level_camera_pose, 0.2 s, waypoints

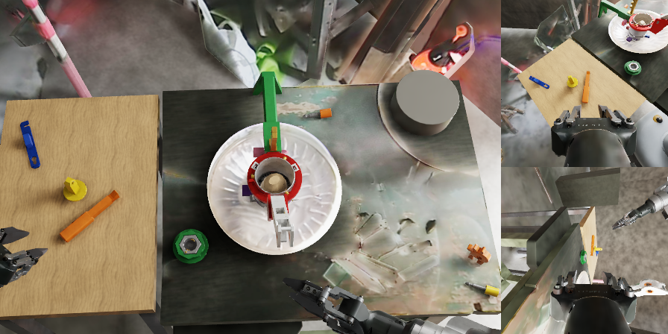R 62 888 227, -85 26 46, -23 -96 14, 53. L -315 841 285, 25 86 45, 78 10 -62, 37. Camera 959, 0 90 44, 100 0 0
R516722307415526546477404514053 L421710321525586545578510438037

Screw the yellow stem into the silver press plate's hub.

R516722307415526547478404514054 L419711327522589540567516428030
